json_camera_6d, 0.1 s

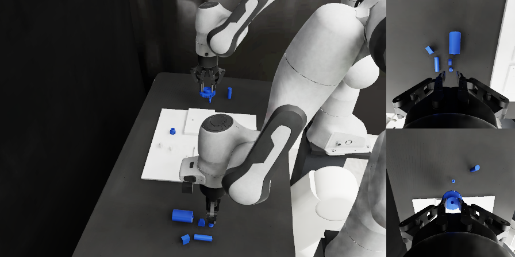R 56 -163 1392, 2 77 64, 99 8 -11, 31. L 54 237 993, 0 76 64, 11 -64 76, 32. Camera 880, 0 -77 -64
{"right": {"position": [0.056, -0.163, 1.392], "rotation": [0.135, -0.638, 0.758, 0.991, 0.075, -0.113], "gripper": 0.031}, "left": {"position": [0.054, 0.237, 0.993], "rotation": [-0.994, -0.071, 0.084, 0.110, -0.641, 0.760], "gripper": 0.032}}

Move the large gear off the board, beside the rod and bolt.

{"right": {"position": [0.100, -0.182, 1.406], "rotation": [0.111, -0.633, 0.766, 0.994, 0.071, -0.086], "gripper": 0.000}, "left": {"position": [0.054, 0.237, 0.993], "rotation": [-0.994, -0.071, 0.084, 0.110, -0.641, 0.760], "gripper": 0.032}}
